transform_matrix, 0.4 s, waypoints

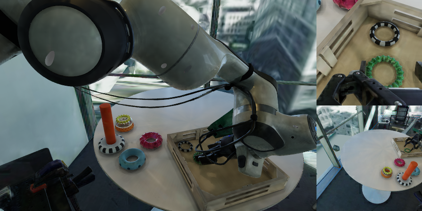R 640 -142 29, -5 73 -68, 100 7 0, 77. Camera 206 -425 495, 55 69 -48, 78 -63 -1
matrix: -0.050 0.997 -0.050 0.640 0.678 0.071 0.731 -0.142 0.733 0.003 -0.680 0.029; gripper: 0.077

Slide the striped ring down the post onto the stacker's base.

matrix: -0.020 0.999 -0.031 0.633 0.680 0.036 0.732 -0.091 0.733 -0.006 -0.680 0.037; gripper: 0.076
